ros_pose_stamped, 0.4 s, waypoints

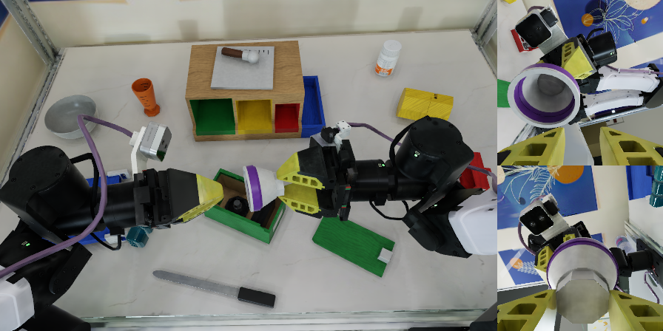R 197 -16 199, 0 100 0, -20 0 -98, 33. L 169 74 232, 15 -99 -3, -33 -8 94, 22. Camera -41 14 619, 54 4 -84, -1 -100 -5
right_pose: {position: {x: 0.1968, y: -0.0156, z: 0.1986}, orientation: {x: -0.705, y: 0.069, z: 0.071, w: 0.703}}
right_gripper: {position: 0.0326}
left_pose: {position: {x: 0.1689, y: 0.0736, z: 0.2323}, orientation: {x: 0.714, y: -0.069, z: 0.168, w: 0.676}}
left_gripper: {position: 0.0225}

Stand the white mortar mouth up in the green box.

right_pose: {position: {x: 0.1978, y: -0.0155, z: 0.1970}, orientation: {x: -0.706, y: 0.074, z: 0.071, w: 0.701}}
right_gripper: {position: 0.0000}
left_pose: {position: {x: 0.1804, y: 0.0326, z: 0.2279}, orientation: {x: 0.715, y: -0.067, z: 0.169, w: 0.675}}
left_gripper: {position: 0.0221}
